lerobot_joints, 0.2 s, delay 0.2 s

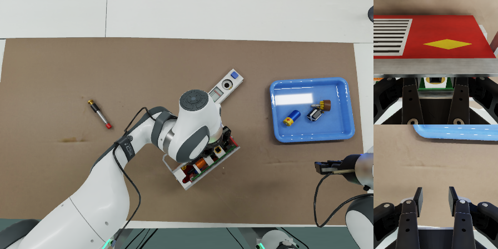R joints 4 -31 -8 -140 -5 109 -5, 388 -439 221, 0 0 -100, 10 -100 0, 38. L joints -35 30 -16 -87 -19 112 -74, 432 -121 100, -35 -29 -89, 62 -78 1, 46. Camera 440 -9 867, 11 1 -99, 1 -100 0
{"right_j1.pos": 4.1, "right_j2.pos": -31.2, "right_j3.pos": -7.7, "right_j4.pos": -139.7, "right_j5.pos": -4.9, "right_j6.pos": 108.9, "right_j7.pos": -5.4, "right_grip.pos": 44, "left_j1.pos": -35.5, "left_j2.pos": 30.2, "left_j3.pos": -16.3, "left_j4.pos": -86.8, "left_j5.pos": -19.2, "left_j6.pos": 112.4, "left_j7.pos": -74.4, "left_grip.pos": 52}

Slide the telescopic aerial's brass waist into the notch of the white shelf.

{"right_j1.pos": 4.1, "right_j2.pos": -31.2, "right_j3.pos": -7.7, "right_j4.pos": -139.7, "right_j5.pos": -4.9, "right_j6.pos": 108.9, "right_j7.pos": -5.4, "right_grip.pos": 44, "left_j1.pos": -35.4, "left_j2.pos": 29.8, "left_j3.pos": -16.3, "left_j4.pos": -86.8, "left_j5.pos": -19.2, "left_j6.pos": 112.2, "left_j7.pos": -74.5, "left_grip.pos": 52}
